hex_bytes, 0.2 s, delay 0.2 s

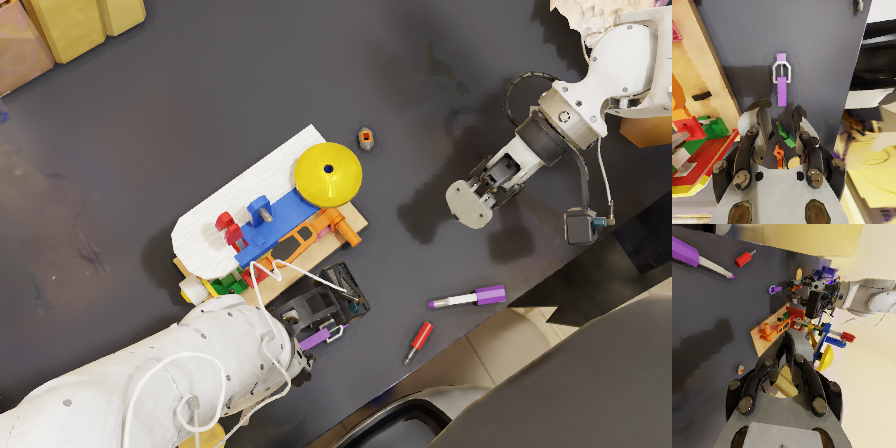R 148 832 241, -67 50 -55, -38 -87 -32, 0. L -48 956 99, 23 96 14, 51 0 -86, 26. Camera 1001, 0 96 27, 100 0 0

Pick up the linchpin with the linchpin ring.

800800800800800800FFF8037F68307DF7EF7F8C8C
